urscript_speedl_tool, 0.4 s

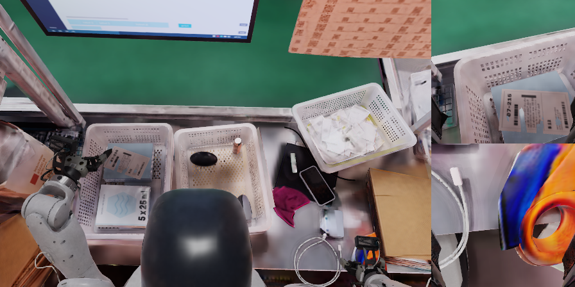R 502 1189 98, 12 86 49, 99 -8 -9, 119. L -379 953 428, 26 26 93, 96 0 -27, 121. Camera 1259, 1 91 41, 100 -1 0

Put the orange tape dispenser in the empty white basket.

speedl(in_tool([-0.061, 0.082, -0.038, -0.04, -0.01, -0.06]), a=5) # right
rq_move(0) # right
speedl(in_tool([0.000, 0.000, 0.000, 0.00, 0.00, 0.00]), a=5) # left
rq_move(0) # left
